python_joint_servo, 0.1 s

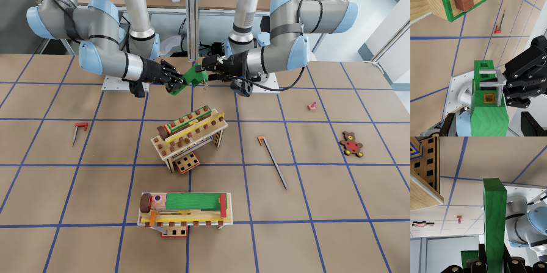R joints 91 -96 114 -79 -38 60, 332 -22 295, -32 78 -54, -94 -32 9, 17. L joints -88 -83 -108 -112 39 11, 346 47 338, -31 -79 -53, 28 -61 74, 73. Camera 869 24 809, -50 5 -87, 2 100 4
right.servo_j([1.585, -1.679, 1.988, -1.370, -0.672, 1.049])
right.gripper.move(0.017)
left.servo_j([-1.530, -1.451, -1.879, -1.951, 0.683, 0.198])
left.gripper.move(0.073)

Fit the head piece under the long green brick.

right.gripper.move(0.000)
left.servo_j([-1.544, -1.448, -1.894, -1.923, 0.675, 0.179])
